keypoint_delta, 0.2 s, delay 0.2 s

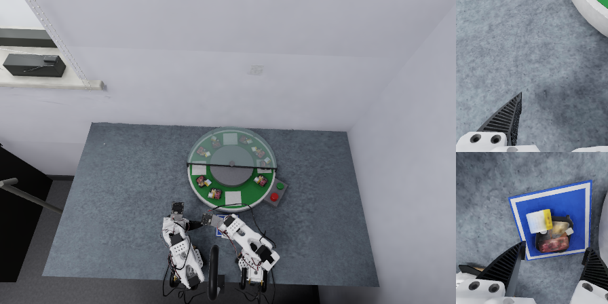R 27 944 178, 2 100 2, 25 -2 97, 59. L -172 934 215, -25 78 57, 96 28 5, 113. Camera 974, 2 89 46, 100 -2 0

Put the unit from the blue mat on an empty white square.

R503516503501500509495500495 L500500500500500500500500500
